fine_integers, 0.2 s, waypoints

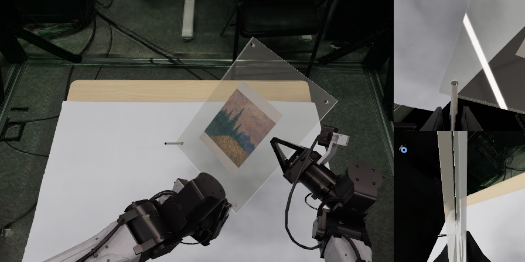R 328 -184 225, 78 62 -8, 37 -55 -75, 5. L 205 -71 151, 35 -56 -75, 72 -35 60, 18. Camera -4 -15 849, 50 1 -86, 0 -100 -1
32758,-18422,22542,-17934,1595,-12059,509,20495,-7080,15059,21242,11533,590,1784

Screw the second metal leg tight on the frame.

32753,-18415,22538,-17932,1592,-12053,0,20495,-7080,15059,21243,11533,590,1205
